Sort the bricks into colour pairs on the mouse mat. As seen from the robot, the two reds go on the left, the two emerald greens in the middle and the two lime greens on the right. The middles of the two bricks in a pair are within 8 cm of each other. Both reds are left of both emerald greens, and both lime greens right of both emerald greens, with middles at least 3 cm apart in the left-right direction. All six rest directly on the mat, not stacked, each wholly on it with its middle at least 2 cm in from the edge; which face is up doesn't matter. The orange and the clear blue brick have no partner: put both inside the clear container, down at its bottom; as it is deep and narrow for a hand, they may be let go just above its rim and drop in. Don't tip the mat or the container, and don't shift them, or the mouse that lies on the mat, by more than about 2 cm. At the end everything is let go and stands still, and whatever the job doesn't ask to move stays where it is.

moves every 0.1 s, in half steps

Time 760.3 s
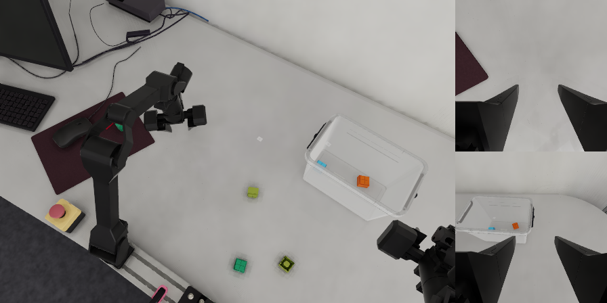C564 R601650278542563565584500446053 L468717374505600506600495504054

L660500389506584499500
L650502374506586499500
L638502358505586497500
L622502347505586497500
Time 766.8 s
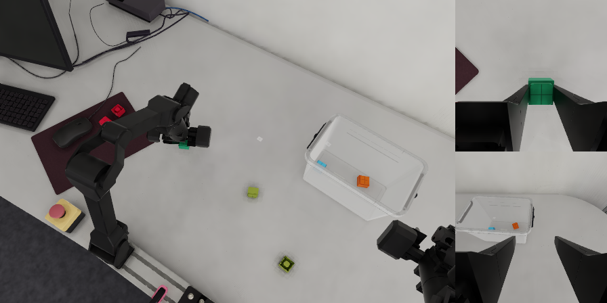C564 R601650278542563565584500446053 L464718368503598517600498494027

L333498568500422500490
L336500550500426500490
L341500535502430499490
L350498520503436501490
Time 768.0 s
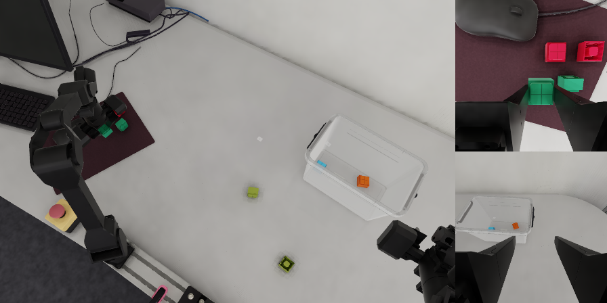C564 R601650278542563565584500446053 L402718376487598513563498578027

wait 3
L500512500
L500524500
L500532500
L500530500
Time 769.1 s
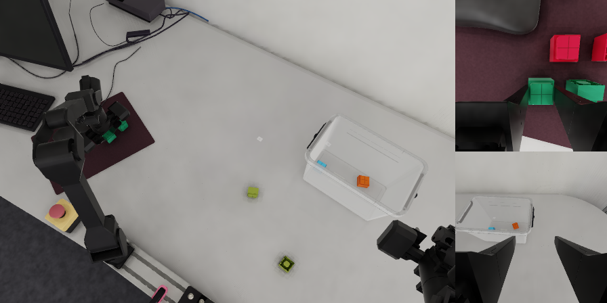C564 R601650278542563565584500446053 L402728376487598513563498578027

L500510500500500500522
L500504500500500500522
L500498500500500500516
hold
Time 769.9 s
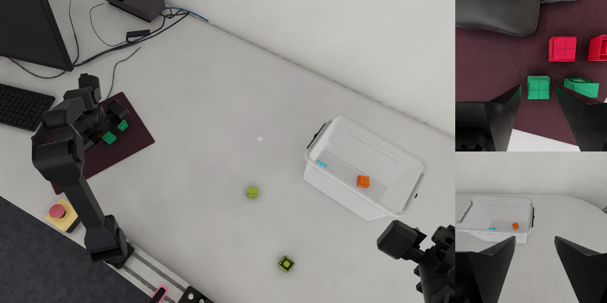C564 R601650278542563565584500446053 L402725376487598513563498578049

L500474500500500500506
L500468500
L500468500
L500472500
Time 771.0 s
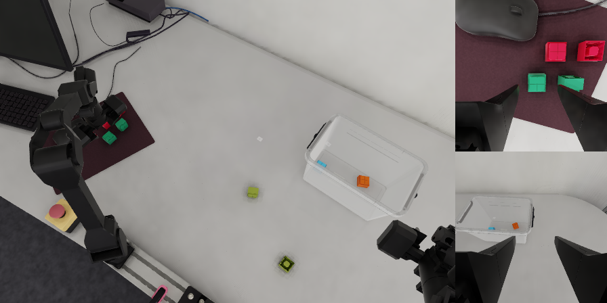C564 R601650278542563565584500446053 L402718376487598513563498578053

L527502509500506500500
L557500516499514498500
L588502521498520497500
L612500522498524497500
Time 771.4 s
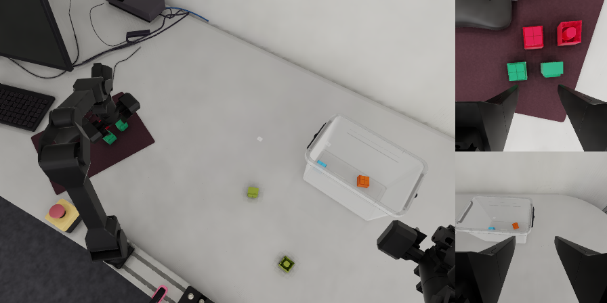C564 R601650278542563565584500446053 L415718379490599513570498571053

L635500517497530495500
L656502509496534493500
L674502496496536493500
L685502480495538496500
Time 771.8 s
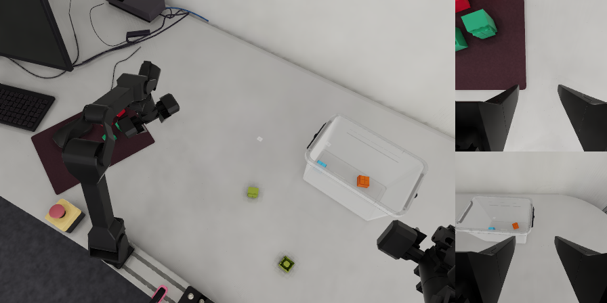C564 R601650278542563565584500446053 L447718380496599512585496552053

L689502460493542497500
L688502440493542497500
L686500420493542497500
L675502403492542498500
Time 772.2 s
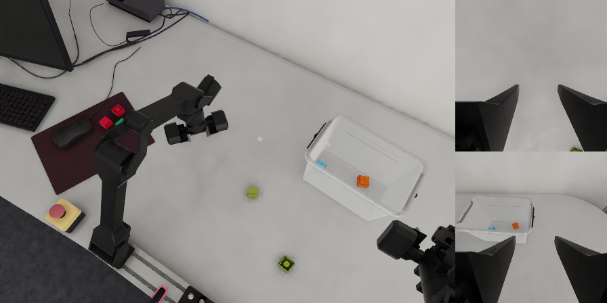C564 R601650278542563565584500446053 L484718367501600508597497525053

L662502390492540498500
L641502382493538500500
L621502380494534501500
L600502384496532500500
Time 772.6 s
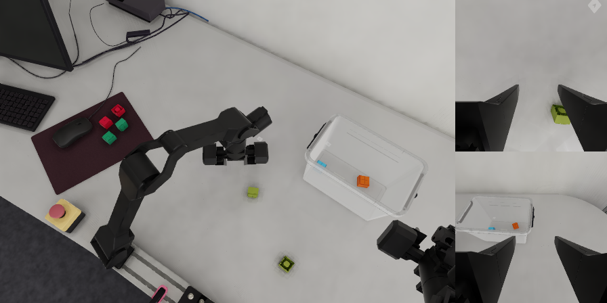C564 R601650278542563565584500446053 L511718344503600503600497500053

L580502394496526500500
L558502412496522500500
L542500434497516502500
L522502460498508501500
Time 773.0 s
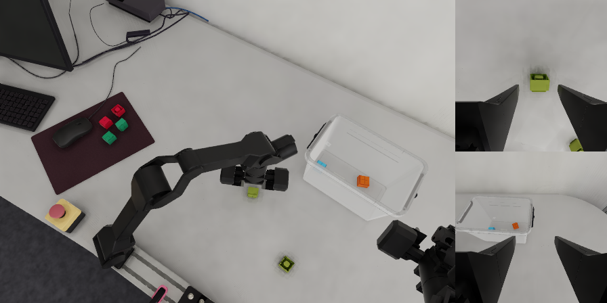C564 R601650278542563565584500446053 L522719327502600500599498486053

L509500485
hold
hold
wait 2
L500514500
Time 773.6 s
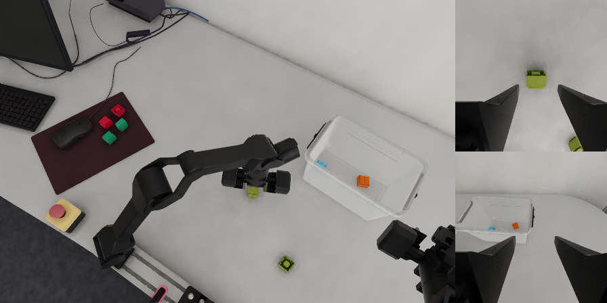C564 R601650278542563565584500446053 L523719326502600500599498486053

L500524500
L500532500
L501532502
L501530502
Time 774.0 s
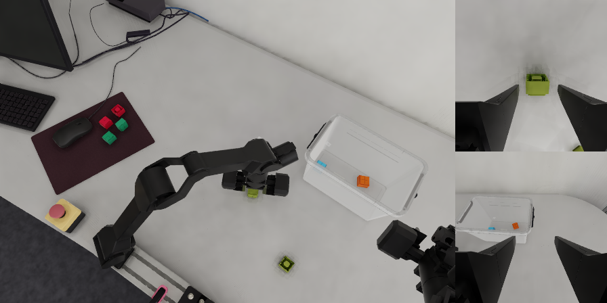C564 R601650278542563565584500446053 L523725326502600500599498486053

L501528502
L500526500
L500520500
L498510501500502500460
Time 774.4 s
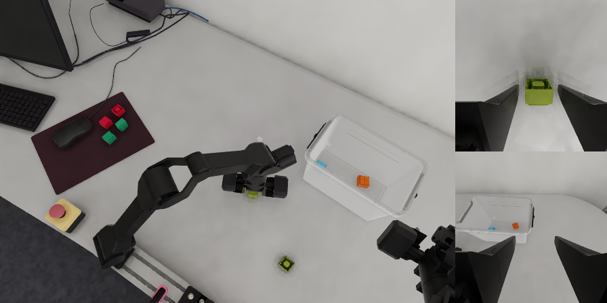C564 R601650278542563565584500446053 L523729327502600500599498486046

L500502500500502500460
L498502501500500500475
L501500502500498500487
L500500500500500500487
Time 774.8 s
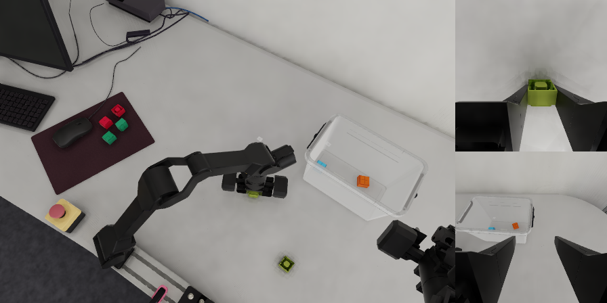C564 R601650278542563565584500446053 L523729327502600500599498486027

L503500501500500500487
L497490499
L498476501
L500468500
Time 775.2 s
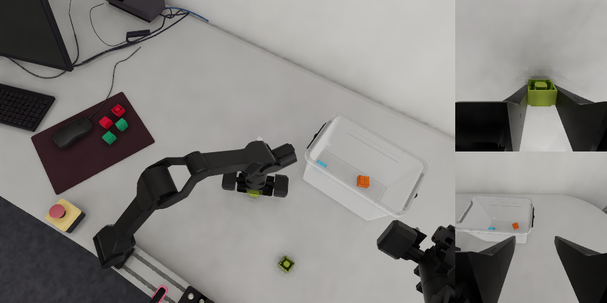C564 R601650278542563565584500446053 L523727327502600500599498486027

L500468500
L500470500
L500470500
L500472500
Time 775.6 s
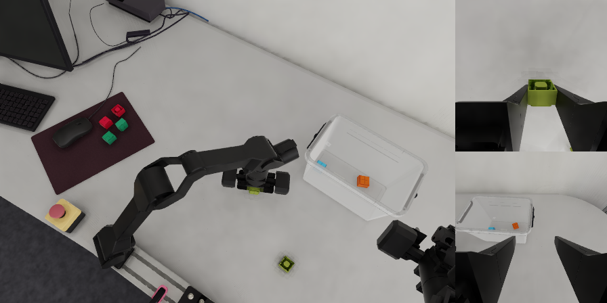C564 R601650278542563565584500446053 L523721327502600500599498486027

L499486498
L500496500
hold
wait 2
L495500508
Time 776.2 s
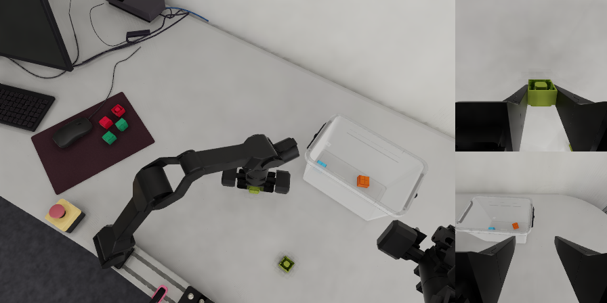C564 R601650278542563565584500446053 L523719327502600500599498486027

L483498529500492500490
L463500558500482500490
L441500586500474500490
L419500604500468500490
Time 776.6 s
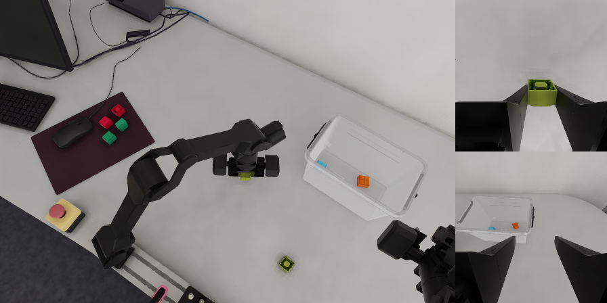C564 R601650278542563565584500446053 L514719340502600500600498499027

L396502616500462500490
L374502620500458500490
L353502617500456500490
L337502606500454500490
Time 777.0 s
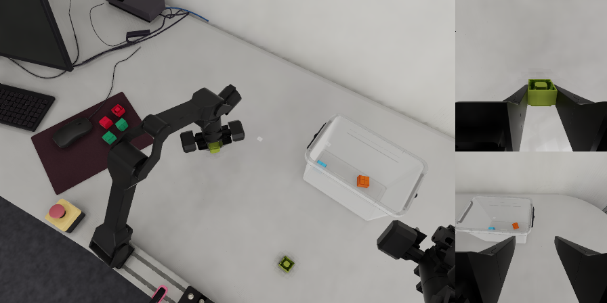C564 R601650278542563565584500446053 L488720363502600501596498529027

L329502592500452500490
L320502574500450500490
L320502555500452500490
L327502536500456500490
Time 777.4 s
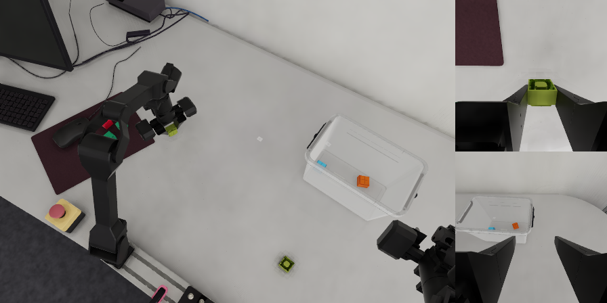C564 R601650278542563565584500446053 L453720378502600502581498559027

L343500520500460500490
L362502505500466500490
L388500498500472500490
L419502494500480500490
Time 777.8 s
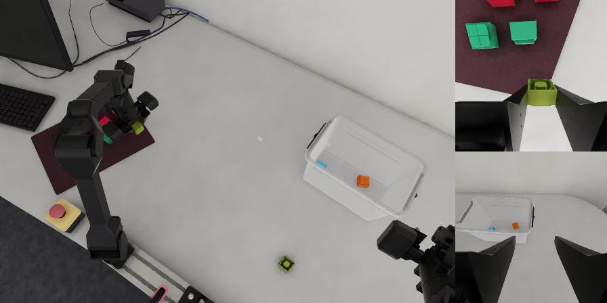C564 R601650278542563565584500446053 L427720379501600502565498576027

L453500496500488500490
L482500497
hold
hold
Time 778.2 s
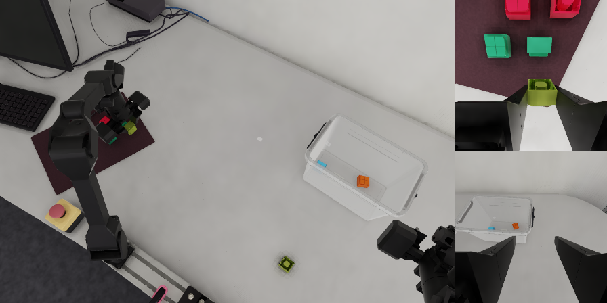C564 R601650278542563565584500446053 L423720379501600502562498578027

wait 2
L500512500
L500524500
L499532498
L500530500
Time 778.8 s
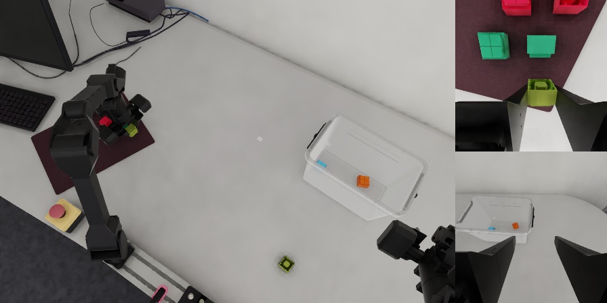C564 R601650278542563565584500446053 L423724379501600502562498578027

L501528502
L500524500
L500514500500500500522
L502504499500500500522
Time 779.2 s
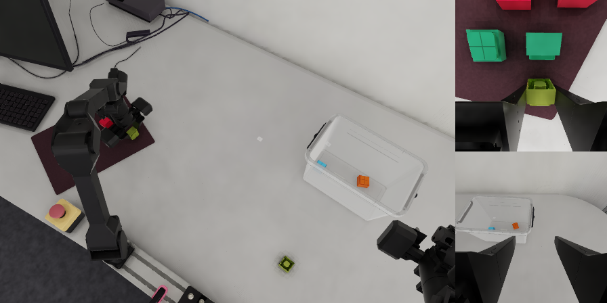C564 R601650278542563565584500446053 L423728379501600502562498578041

L502498499500500500517
hold
L500486500
L499474498
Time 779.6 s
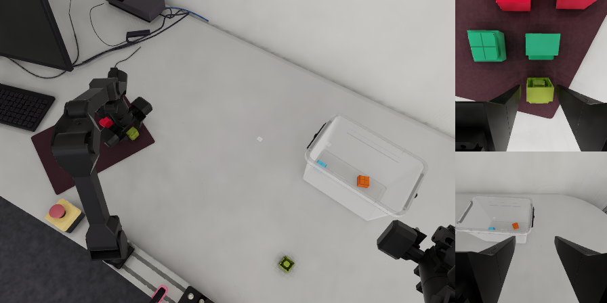C564 R601650278542563565584500446053 L423727379501600502562497578048

L500478500
L502480499500500500506
L502476499500500500506
L500468500
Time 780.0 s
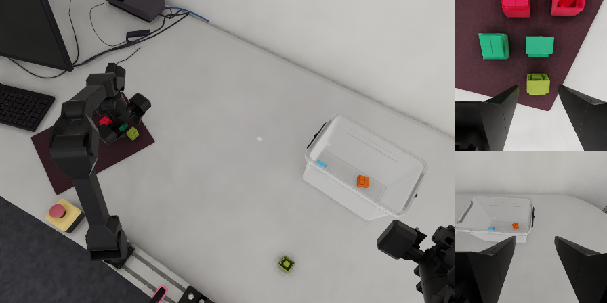C564 R601650278542563565584500446053 L423722379501600502562498578054

L500468500
L499474498
L500486500
L502496499
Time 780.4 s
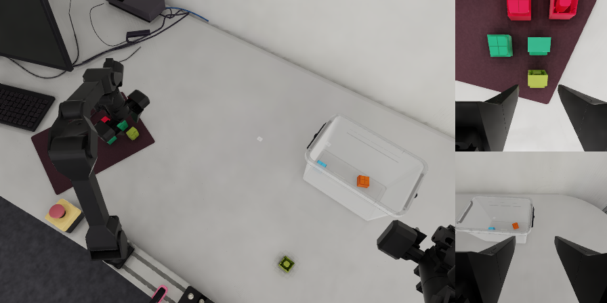C564 R601650278542563565584500446053 L423718379501600502562498578054

hold
hold
L507500500500504500500
L526500505502514499500
L554500507503528498500
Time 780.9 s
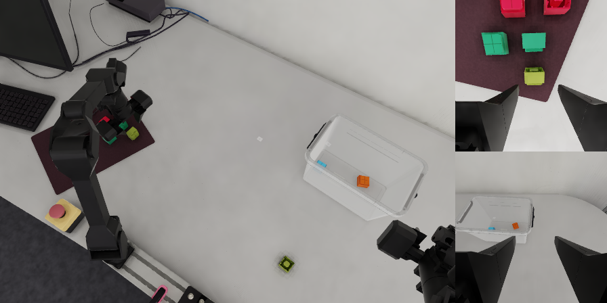C564 R601650278542563565584500446053 L426718379501600503567497574054

L582502508503544498500
L611502504505558497500
L635502498508568497500
L654502487508578497500
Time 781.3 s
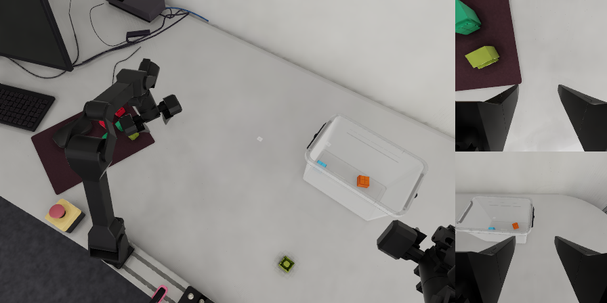C564 R601650278542563565584500446053 L449718379505600505591493540054

L671504469509588495500
L683504453510596494500
L689504430510602494500
L691502405510606494500
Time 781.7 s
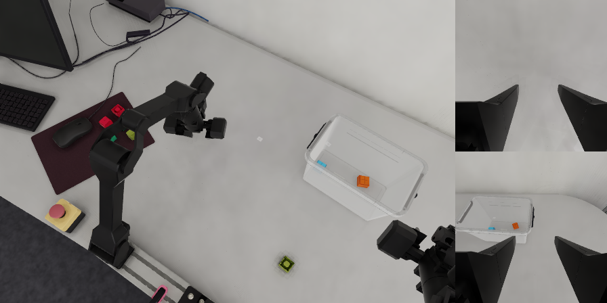C564 R601650278542563565584500446053 L486719368514599506596488473054

L687502384512608493500
L677502364513608490500
L663500345513608490500
L644502326513606490500
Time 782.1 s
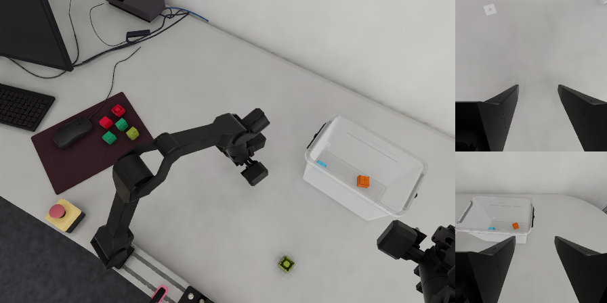C564 R601650278542563565584500446053 L520719340523597499550488414054

L624500320511604488500
L602500315510598486500
L579498319509592488500
L558498328509584488500
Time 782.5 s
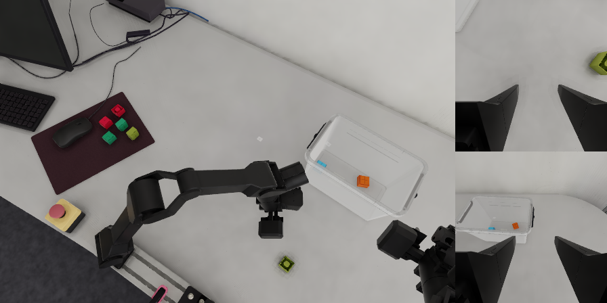C564 R601650278542563565584500446053 L539719303528595488484492402054

L542498344509574488500
L526500364507562489500
L513500388504550491500
L506500419503536493500
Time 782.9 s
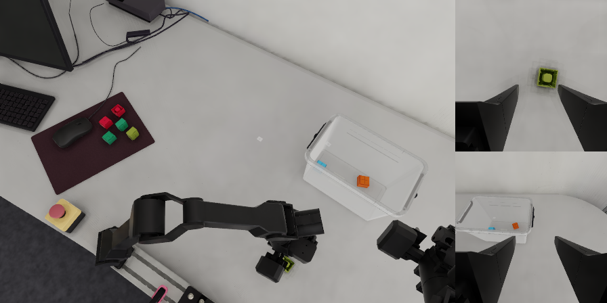C564 R601650278542563565584500446053 L544719278529594480446499416054

L502500454502522496500
L501500483502508499500
hold
hold
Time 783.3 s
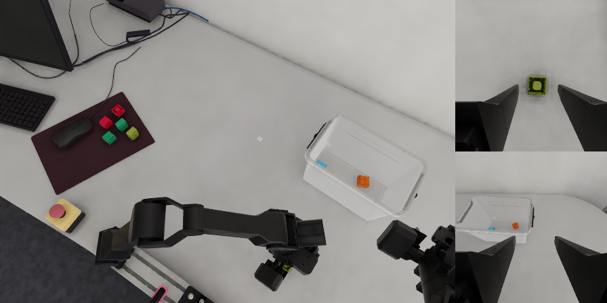C564 R601650278542563565584500446053 L544719274529593479440500420054

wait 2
L502514499500502500500
L503524498500504500500
L502530499500506500500
L503530498
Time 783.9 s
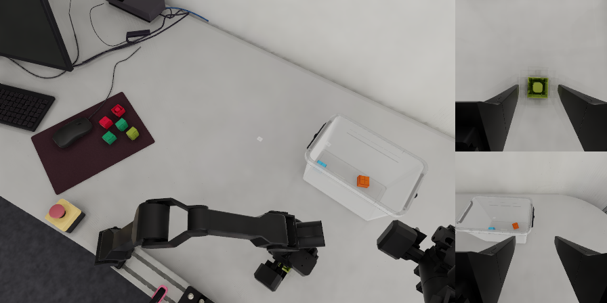C564 R601650278542563565584500446053 L545723274528594478438500422054

L502530496500506500500
L503528498
L503524498500504500500
L502520499
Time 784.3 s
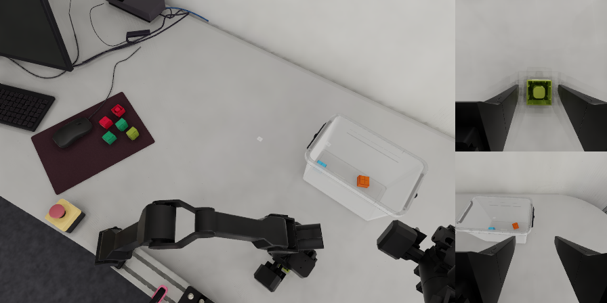C564 R601650278542563565584500446053 L545728273527594477436500423054

L500510500500502500460
L500502500500502500460
L498500501500500500474
L500500500500500500487
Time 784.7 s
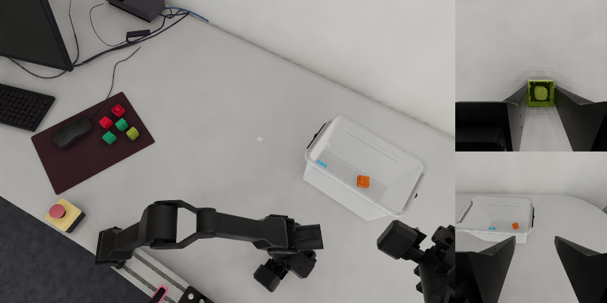C564 R601650278542563565584500446053 L545729273527594477435500424027

L498502501500500500487
L500498500500500500487
L498488501
L499476503
L498470501
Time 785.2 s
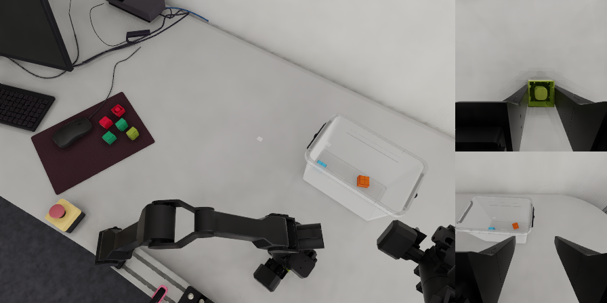C564 R601650278542563565584500446053 L545727273527594477435500424027

L498468501
L497468502
L496470500
L498474501
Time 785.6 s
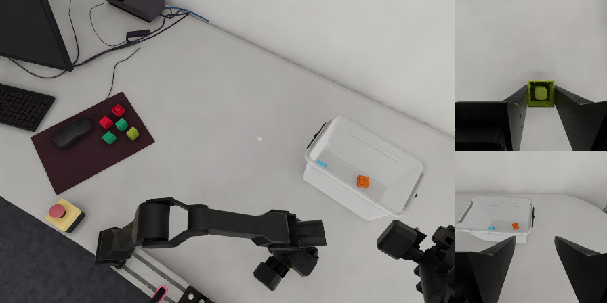C564 R601650278542563565584500446053 L544721274527594477436500424027

L500484500
L500496500
hold
hold
L498500508500498500490
